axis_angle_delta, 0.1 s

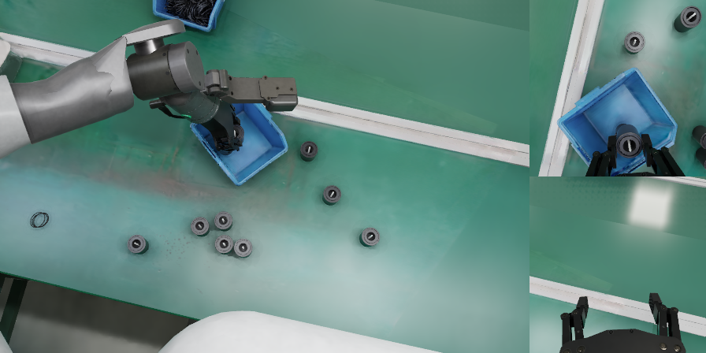R 460 -339 206, 77 19 -60, 26 -96 3, 72. L 396 153 101, 10 -26 -96, -95 -31 -1, 30. Camera 126 45 903, 25 5 -97, 21 -98 0

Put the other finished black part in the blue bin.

left position: -0.9 -1.6 -2.1; rotation: -0.02 0.17 -0.99 2.7; gripper: 2.4
